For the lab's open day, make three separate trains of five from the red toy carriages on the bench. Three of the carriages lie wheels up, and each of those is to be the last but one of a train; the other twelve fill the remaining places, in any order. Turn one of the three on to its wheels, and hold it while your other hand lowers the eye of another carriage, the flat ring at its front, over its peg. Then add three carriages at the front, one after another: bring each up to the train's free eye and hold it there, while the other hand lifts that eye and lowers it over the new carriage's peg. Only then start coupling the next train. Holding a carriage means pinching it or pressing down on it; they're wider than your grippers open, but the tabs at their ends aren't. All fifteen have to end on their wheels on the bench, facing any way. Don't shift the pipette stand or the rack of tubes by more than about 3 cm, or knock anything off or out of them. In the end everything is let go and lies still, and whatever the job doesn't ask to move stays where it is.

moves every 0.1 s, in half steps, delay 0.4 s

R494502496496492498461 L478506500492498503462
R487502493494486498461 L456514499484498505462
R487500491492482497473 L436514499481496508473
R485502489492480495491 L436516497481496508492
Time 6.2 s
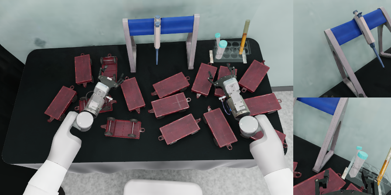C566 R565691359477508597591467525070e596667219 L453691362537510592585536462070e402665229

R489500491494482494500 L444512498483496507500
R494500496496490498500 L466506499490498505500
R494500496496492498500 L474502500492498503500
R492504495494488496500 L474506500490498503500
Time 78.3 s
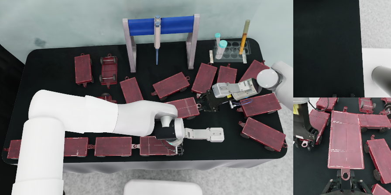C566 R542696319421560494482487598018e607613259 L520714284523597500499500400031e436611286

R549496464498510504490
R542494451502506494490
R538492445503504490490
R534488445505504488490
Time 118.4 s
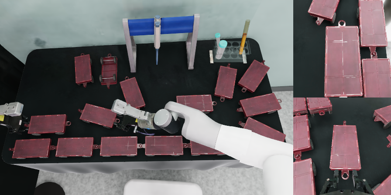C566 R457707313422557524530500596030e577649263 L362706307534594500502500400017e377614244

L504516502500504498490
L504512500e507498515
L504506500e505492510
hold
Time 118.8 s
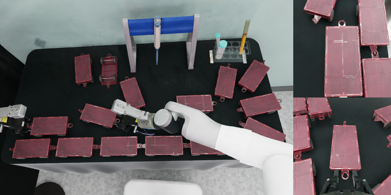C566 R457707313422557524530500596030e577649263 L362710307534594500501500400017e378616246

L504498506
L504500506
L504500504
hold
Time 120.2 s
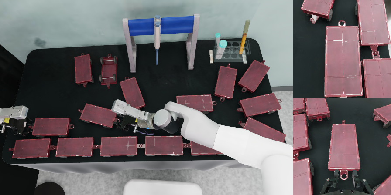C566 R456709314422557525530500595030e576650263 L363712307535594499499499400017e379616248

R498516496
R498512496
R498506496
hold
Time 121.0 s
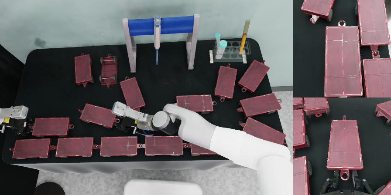C566 R455714314422557524530500595030e574651263 L363712307535594499499499400017e379616248

hold
R500500500500500500470
R500500500500500500470
R500500500500500500481
R500500500500500500483
R500500500500500500483
R500500500500500500483
R504490498500496500490
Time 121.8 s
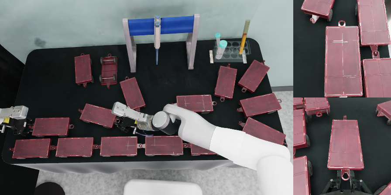C566 R455714314422557524530500596018e574651263 L363712307535594499499499400017e379616248

R506478494500490500490
R511478493502484500490
R513488491502478500490
R517496487502474500490
R519498490502474500490
R512506495502480500490
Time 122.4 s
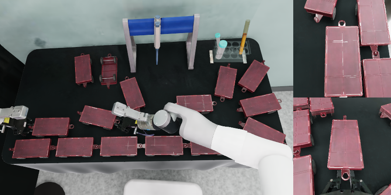C566 R456712312420557520524501597018e575650263 L363712307535594499499499400017e379616248

R502512500502486498490 Le502488506
R494512496500492500490 Le502488506
R492506501
R496504500 L502496504
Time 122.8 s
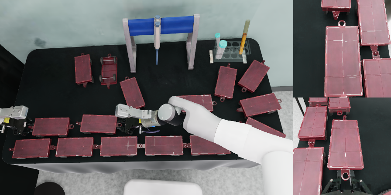C566 R458711308418557505506500600018e576646266 L363712307535594499499499400017e379616248

L504494504
L512494503
L518496501
L516496499
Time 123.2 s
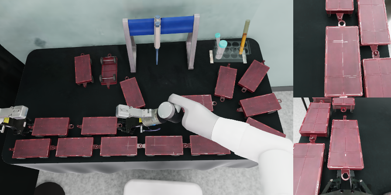C566 R458714308418557501501500600018e574646266 L363711307535594499499499400017e379615248

L508498499
L508500499
L510504497
L512504497
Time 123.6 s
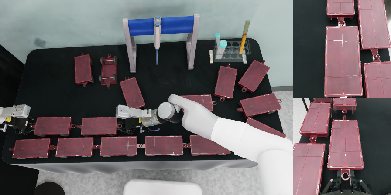C566 R458714307418557501501500600018e573646266 L366711307535594499499499400017e378613247

L506506496
L500508496
L498506496
L498504496
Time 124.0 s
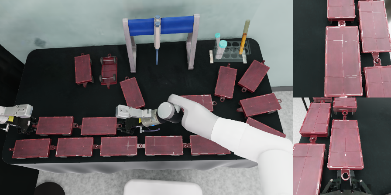C566 R458714308418557501501500600018e573646266 L368711308535594499499500400017e378612246

hold
hold
L500506498502498498490
L500510500
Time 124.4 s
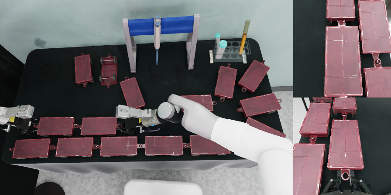C566 R458714308418557501501500600018e573646266 L368711307535594499499500400017e378612246

L500512498
L500514498
L500514500
L500516498
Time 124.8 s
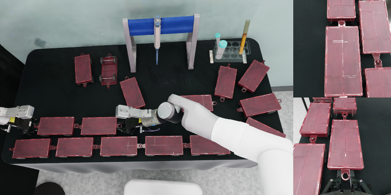C566 R458714308418557501501500600018e573646266 L368712307535594500499500400017e378613246

L500510498
L500506498
hold
hold
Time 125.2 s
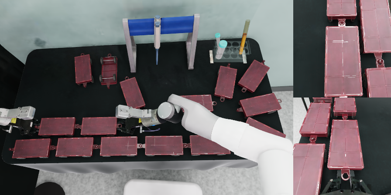C566 R458714308418557501501500600018e573646266 L368715307536593500500501400017e378614247

hold
hold
hold
hold
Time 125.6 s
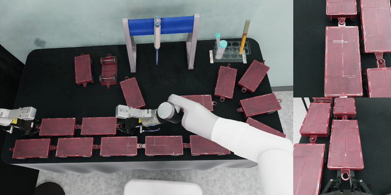C566 R458714308418557501501500600018e573646266 L368716307535594500500500400017e379614248

hold
R500500500500498500514 L500498500500500500516
R500500500500498500514 L500498500500500500516
R500500502500500498512 L500500498500500500513
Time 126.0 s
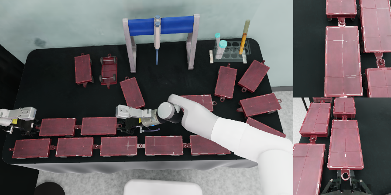C566 R458714308418557501501500600018e573646266 L368716307536593500500500400017e379614248

hold
R506478500 L496478496
R512458499 L492456497
R537454511 L516452503
R560464517 L546460504502500502500
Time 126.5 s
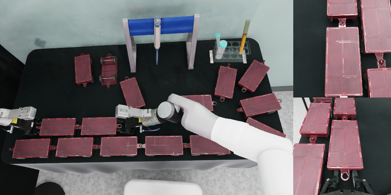C566 R458714308418557501501500600030e574646267 L368715307536593500500501400031e379614248

R555480516 L548472504
R555490514502502498500 L554484504
R563496513 L564494501
R576500518500500496500 L578496500500502502500
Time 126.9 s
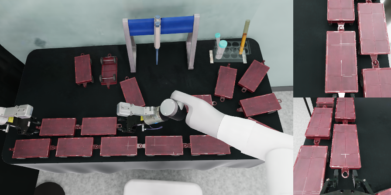C566 R462707308418557500500500600030e578643267 L370709306534594499500499400031e376610244

R547502512 L546496500
R545500512 L548496502
R559502511 L558498501
R578504520502502496500 L576498500
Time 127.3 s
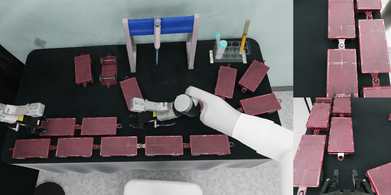C566 R474705310419558501501500600030e587640265 L382706307534594500500500400031e374608238

R549504512 L544498499
R547500512 L544498499500500502500
R559500509500498498500 L558498501
R578504520500502494500 L578498500500502502500
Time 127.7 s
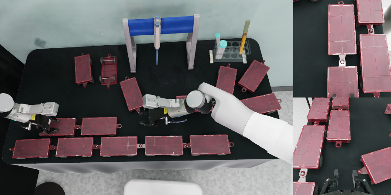C566 R485705313419559500500500600030e592637263 L393706307533594500500500400031e373607237

R549502514e517500487 L548498500
R547502514e515502485 L548498500
R559500513 L560498501
R580504520500502496500 L580498500502504502500
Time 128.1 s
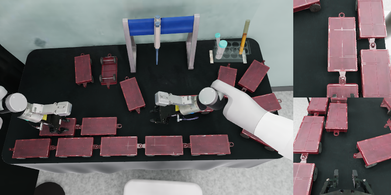C566 R495705315420560500500500600030e597635260 L404706307532595500501500400031e374607237

R549502514 L550498500
R547500514 L544498499
R561500513 L548498502
R580502522500502496500 L562498499500502502500
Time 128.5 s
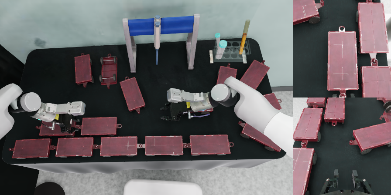C566 R506705317421561500500500600030e601634257 L415706307531595500500500400031e374606239

R578500522 L556500500
R576500520502502496500 L552500498
R578502520 L548500498
R576500518500502496500 L544500499498500502500
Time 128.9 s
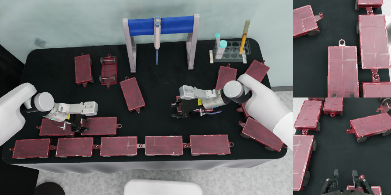C566 R517705319422562500500500600030e604632256 L425706307530595501500501400031e376606242

R578500520500502494500 L544498499
R576498522 L542498499
R578500520500502494500 L536500499
R576500520499502492500 L528500498500502502500
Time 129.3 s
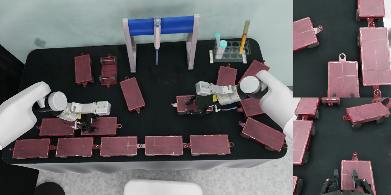C566 R532705322423564500500500600030e606631254 L435706307529596500500500400031e378606247

R576498520501502492500 L526500498
R570510519501502492500 L530500500
R563520515499500492500 L532500499500500502500
R537514507 L520500498
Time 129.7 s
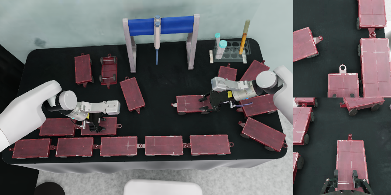C566 R547706326425566500500500600030e607630254 L442706307528596500500500400031e380606251

R512506503 L522500498
L526500498500500502500
L532500497
Re500486504 L532500497
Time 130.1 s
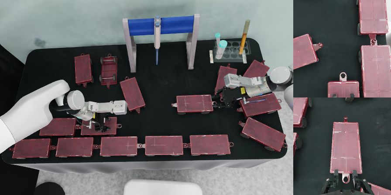C566 R559707329428570500500500600030e605629256 L447706307527596500500500400031e382606254

Re500484506 L526502500500502502500
R504500500 L522504498
R500498502 L520504498500500502500
L518504499
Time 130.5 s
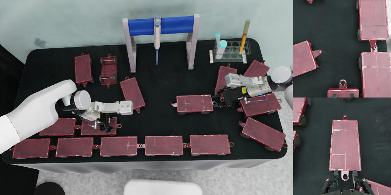C566 R560708329428570500500500600030e605629256 L451706306526597500500500400031e384607257

L512502499
L510504499498502502500
L512504499
L512502499
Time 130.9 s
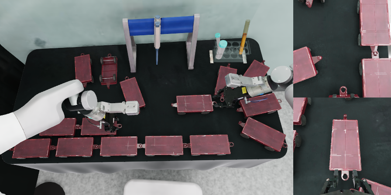C566 R560708329429570500500500600030e605628257 L455707306525597500500500400031e386607259

Re500486506 L510504501
Re500486506 L514504501500500502500
R504502500 L510504499
L506500500
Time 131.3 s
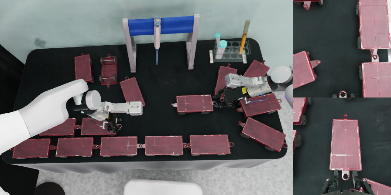C566 R560708329429570500500500600030e605628257 L458707306524597499499500400031e388608261

hold
hold
hold
hold
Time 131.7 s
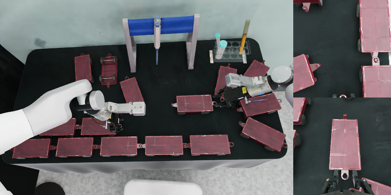C566 R561708329429570500500500600031e604626258 L459708306523597499499500400031e389608263

hold
hold
R500516500 L500506500
R500530500 L498512500
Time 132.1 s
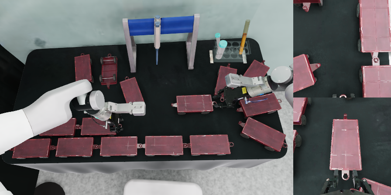C566 R560708329429570500500500600031e604626258 L459708306523597499499500400031e389608263

R500534496 L498512500
R500528498 L496514500
R500522498 L496516500
R500518498 L496514500
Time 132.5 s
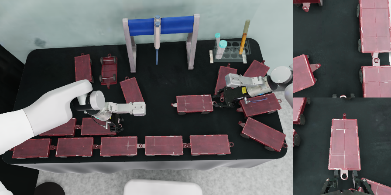C566 R560709329429570500500500600031e604627258 L460709306523597499499500400031e389608263

R502512496 L496512500
R502506496 L494514500
R500502496 L494516500
R500502496e502488504 L494518500
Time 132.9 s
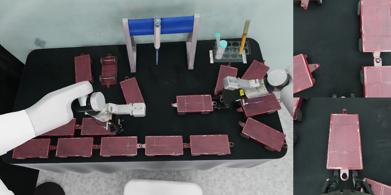C566 R560714330429570501500500600030e601630260 L459711306523597499499500400031e389609263

R500502496e500488504 L496512500
R504504498 L496506500
hold
hold
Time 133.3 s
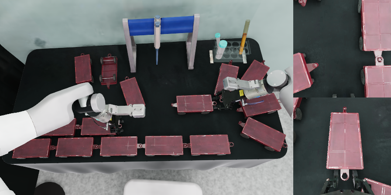C566 R560715329428570501501500600030e600630260 L459713306523597499499500400031e389610263

hold
hold
hold
hold
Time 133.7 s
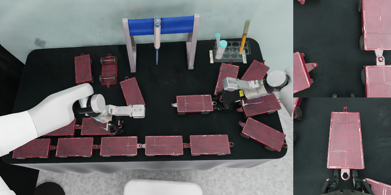C566 R560715329429570500500500600030e600629260 L458714306523597499499499400031e390611263

hold
hold
hold
hold
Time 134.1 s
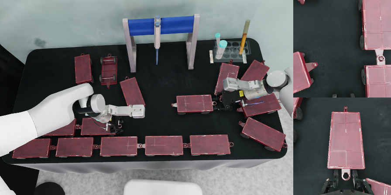C566 R560715329429570500500500600030e600629261 L458715306523597499499500400031e390611263

R500498500500500500469 L500500500502500500469
R500498500500500500469 L500498500502500500469
R500498500500500500480 L500498498500500500481
R502500500500500500483 L498500500500498500483
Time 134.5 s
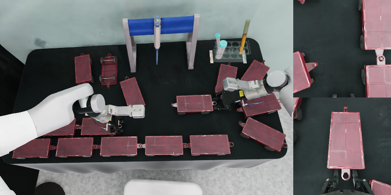C566 R560715329429570500500500600030e600629261 L458715306523597499499500400031e390611263

R502500500500502500483 L500500500500498500483
R502500500500502500483 L500500500500500500483
L490500501
L482500499
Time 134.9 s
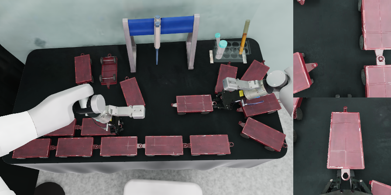C566 R560715329429570500500500600018e600629261 L458715306523597500498500400018e389611263

R486484497 L464500501
R471468492 L452500502
R451462488 L442500503
R439466485 L438500505
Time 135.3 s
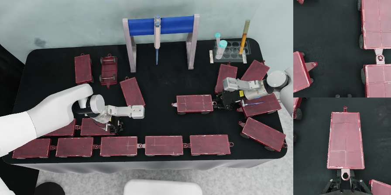C566 R560715329429570500501500600018e601628260 L457715306523597500498500400018e389610262

R447476486 L450500504
R447476486 L460500503
R441476485 L462500503
R434472481 L460500505
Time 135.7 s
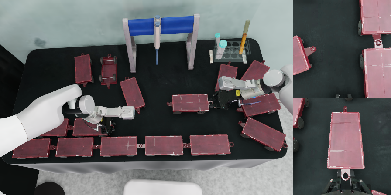C566 R554710328429571501502500600018e605624258 L448715306523597499498500400018e385609258

R434476481 L464500505
R432478483 L466500503
R432478481 L468500503
R428484484 L470500502
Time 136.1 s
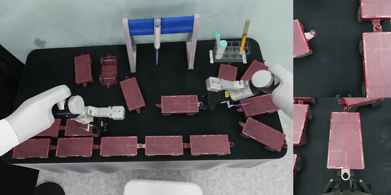C566 R542705325429570501501500600018e607621257 L440715306523597499498500400018e382608254

R424490482 L474500502500498500490
R426494482 L476500502
R426494482 L476500502
R424496480 L474500502
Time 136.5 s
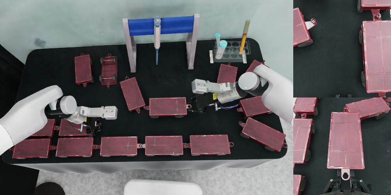C566 R529702322429571501502500600018e607619257 L434715306523597500498500400018e380608251

R426496478 L476500504
R426498478 L480500504
R424498480 L482500503
R426498480 L484500501
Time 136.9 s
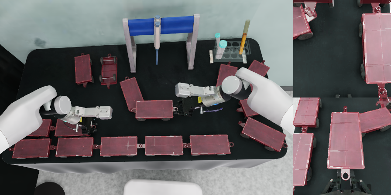C566 R515701319429571501502500600018e604619260 L429715306523597499499500400018e379608249

R426498478 L484500501
R424498478 L486500501
R426498478 L486500503
R426498480 L484500503
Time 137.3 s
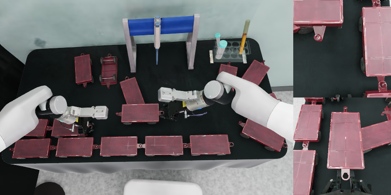C566 R501701315429571501502500600018e599621264 L426715306523597499499500400018e378608248

R424498478e463528515 L484500501
R426498478e463528513 L484500501
R434520481 L486500503
R445542486 L486500503
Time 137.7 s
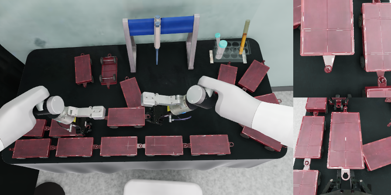C566 R487701312429571501501500600018e593623268 L424715306523597499499500400018e378608247

R459546487 L490500501
R475546490 L490500501
R486550497 L488500501
R492540499 L490500503
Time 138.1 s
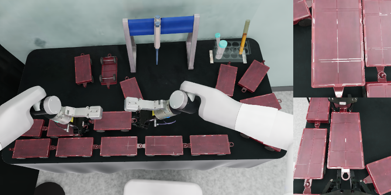C566 R474703309429570501501500600018e585628271 L421715306523597499499500400018e377607246

R494526496 L494500502
R496510498 L498488502500500494490
R498504498 L500476500499500486490
L500472504501498486490e490506477
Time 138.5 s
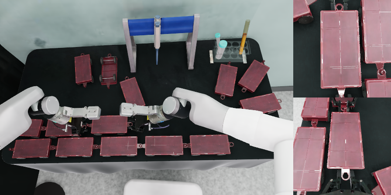C566 R470712308429570501501500600018e579633271 L419715306523597500499500400018e377607245

L500474504501498490490e490506479
L510484503
L516492503
L520496500
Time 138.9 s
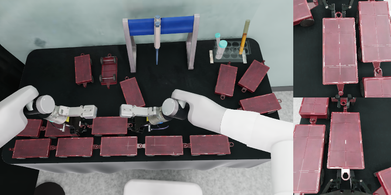C566 R469714308429570501501500600018e578634271 L419712306529596499499499400018e376607244

L516498501
L514500503
L516502503
L518502501
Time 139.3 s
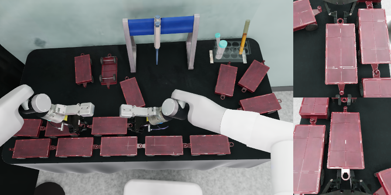C566 R469714308429570501501500600018e578634271 L421709306532595499500499400018e375608242

L512504501
L506506502
L504504502
hold
